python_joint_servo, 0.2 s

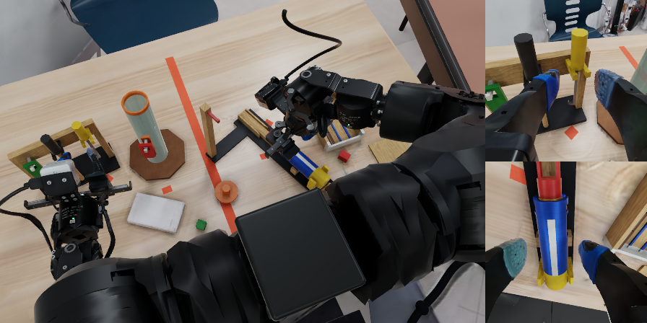R joints 38 41 -67 84 55 -19 -72, 262 -169 68, 4 -3 -100, 36 -93 4, 46. L joints 14 -29 8 85 -26 -4 -15, 343 211 166, 98 -17 -13, -17 -98 0, 31. Camera -46 67 798, 39 -16 -91, -37 -93 0
right.servo_j([0.671, 0.716, -1.166, 1.474, 0.963, -0.340, -1.250])
right.gripper.move(0.046)
left.servo_j([0.236, -0.504, 0.139, 1.488, -0.459, -0.070, -0.262])
left.gripper.move(0.031)

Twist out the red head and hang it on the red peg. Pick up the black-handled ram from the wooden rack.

right.servo_j([0.704, 0.696, -1.199, 1.530, 0.887, -0.420, -1.297])
left.servo_j([0.308, -0.465, 0.134, 1.470, -0.433, -0.020, -0.367])
left.gripper.move(0.032)
